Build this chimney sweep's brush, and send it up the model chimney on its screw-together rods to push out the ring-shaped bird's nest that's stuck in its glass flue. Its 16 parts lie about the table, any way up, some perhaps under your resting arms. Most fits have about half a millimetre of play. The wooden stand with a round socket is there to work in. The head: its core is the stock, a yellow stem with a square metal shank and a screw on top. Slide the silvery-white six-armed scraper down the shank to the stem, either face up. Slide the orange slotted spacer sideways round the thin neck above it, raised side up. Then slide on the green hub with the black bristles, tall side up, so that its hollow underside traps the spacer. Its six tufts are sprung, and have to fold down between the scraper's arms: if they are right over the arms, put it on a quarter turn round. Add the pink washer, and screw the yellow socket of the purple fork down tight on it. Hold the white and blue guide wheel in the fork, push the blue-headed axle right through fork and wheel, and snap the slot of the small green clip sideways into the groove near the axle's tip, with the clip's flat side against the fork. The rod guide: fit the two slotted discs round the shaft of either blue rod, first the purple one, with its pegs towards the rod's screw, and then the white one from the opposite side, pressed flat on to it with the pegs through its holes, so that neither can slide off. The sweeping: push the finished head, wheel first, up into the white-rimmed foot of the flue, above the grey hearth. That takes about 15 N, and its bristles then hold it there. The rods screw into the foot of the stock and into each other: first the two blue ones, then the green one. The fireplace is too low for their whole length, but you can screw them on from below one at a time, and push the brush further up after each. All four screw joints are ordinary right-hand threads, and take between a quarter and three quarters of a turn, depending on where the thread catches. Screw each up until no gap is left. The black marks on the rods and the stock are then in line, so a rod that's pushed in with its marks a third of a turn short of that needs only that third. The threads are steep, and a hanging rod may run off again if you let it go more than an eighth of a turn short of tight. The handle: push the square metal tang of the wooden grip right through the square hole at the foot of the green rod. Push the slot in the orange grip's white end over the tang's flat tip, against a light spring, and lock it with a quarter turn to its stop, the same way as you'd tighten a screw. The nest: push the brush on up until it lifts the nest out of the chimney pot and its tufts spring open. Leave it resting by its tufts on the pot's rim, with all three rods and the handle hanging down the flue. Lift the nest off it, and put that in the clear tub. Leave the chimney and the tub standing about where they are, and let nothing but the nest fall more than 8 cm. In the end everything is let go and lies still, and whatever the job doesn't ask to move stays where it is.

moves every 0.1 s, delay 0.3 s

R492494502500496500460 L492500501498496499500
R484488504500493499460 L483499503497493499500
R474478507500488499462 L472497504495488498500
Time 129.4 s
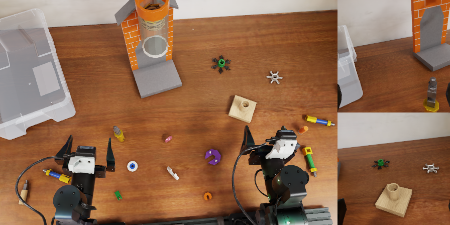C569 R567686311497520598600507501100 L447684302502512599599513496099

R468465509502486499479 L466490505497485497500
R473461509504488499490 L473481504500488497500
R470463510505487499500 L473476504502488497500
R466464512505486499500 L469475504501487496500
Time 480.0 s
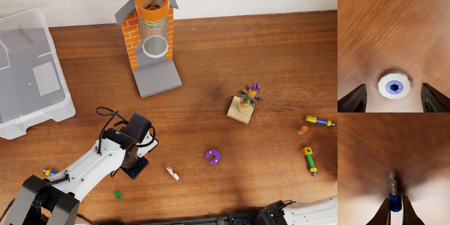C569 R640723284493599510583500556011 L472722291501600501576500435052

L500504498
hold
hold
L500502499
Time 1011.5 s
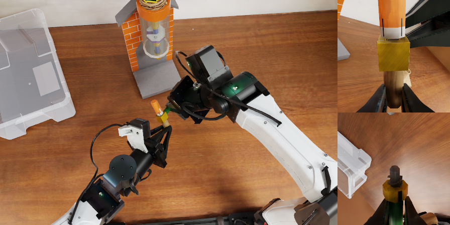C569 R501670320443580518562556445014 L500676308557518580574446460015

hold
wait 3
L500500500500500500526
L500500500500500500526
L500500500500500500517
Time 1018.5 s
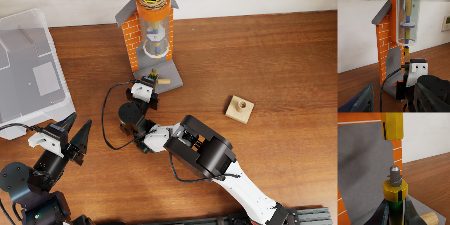C569 R489697359536501593593503464014 L449658307544503590590499456039

R503506503499501498490 L500497500
R503505503498501497490 L500498499
R502506503498501497490 L500499499
R502505503 L500499500
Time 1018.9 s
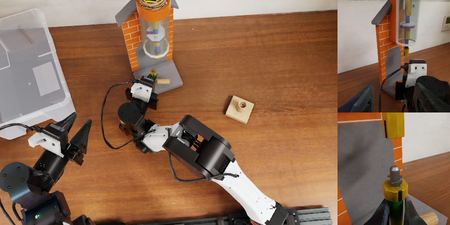C569 R489697359536500593593504464014 L449657307544503590590499456039

R503505503
R503505503
R503505503
R503505503
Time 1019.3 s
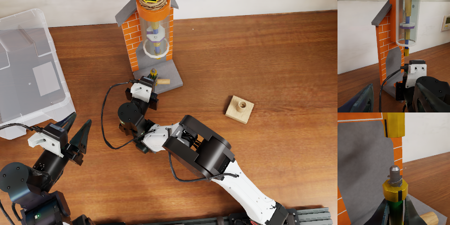C569 R489698359536500593593503464014 L449657307544503590590499456039

R503505503
R502504503
R502504503
R502503502
R501502501
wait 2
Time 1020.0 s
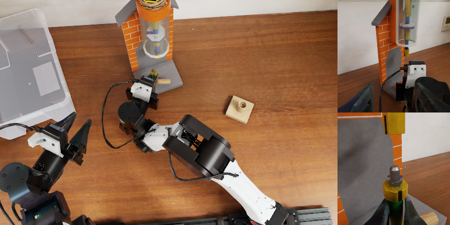C569 R489698359537501593593502463014 L449657307544503590590500456039

hold
hold
hold
hold
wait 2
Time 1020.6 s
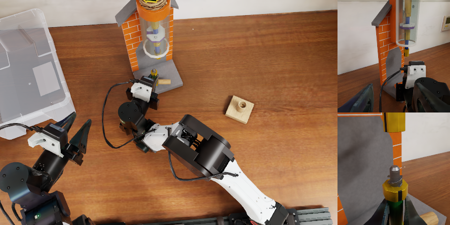C569 R489699360537501593593501463014 L449657307544503590590500456039

R502493504501499501490
R503486508502497501490
R504484511502496501490
R504483512502495502490
R502480512502494502490
R500479511502493503490
R498478507503494503490
R498475507504494505490
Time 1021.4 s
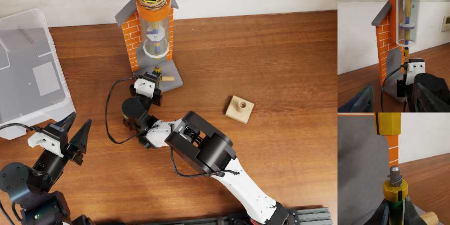C569 R492699363538501593593499462014 L449657307544503590590500456040

R498473506504494505490
R499472506504494505490
R499473504504495505490
R498475501504496505490
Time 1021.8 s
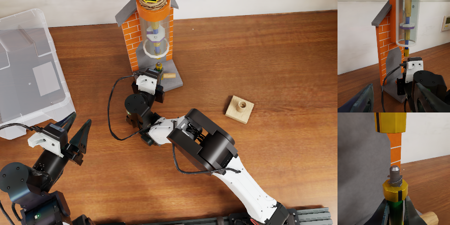C569 R493700366535501594594497465014 L449657307544503590590500456040

R497480500503496504490
R497484499503497504490
R497487499503498504490
R497487500503498504490
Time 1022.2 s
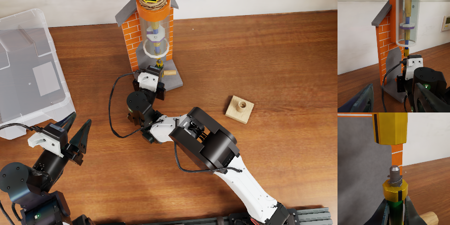C569 R493698368534501594594498466014 L449657307544503590590500456040

R497487500503498504490
R497487500503498504490
R497487500503498504490
R497487500503498504490
R497487500502498503490
R498488500502498503490
R498489499502498503490
R498489499502498503490
R499489499502499503490
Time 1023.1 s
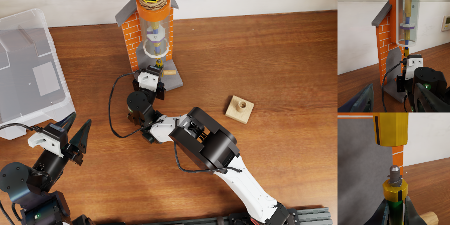C569 R493698368533501594594499467014 L449657307544503590590500456040

R499489499502499503490
R499489499502499503490
R499489499502499503490
R499489499502499503490
R499489499502499503490
R499490499
R499493499
R500498499
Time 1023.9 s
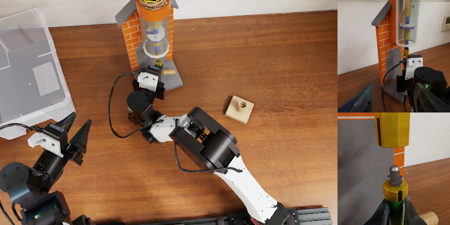C569 R493697368533501595595499467014 L449657307544503590590500456040

R500502499
R500504498
R501504499
R501504499
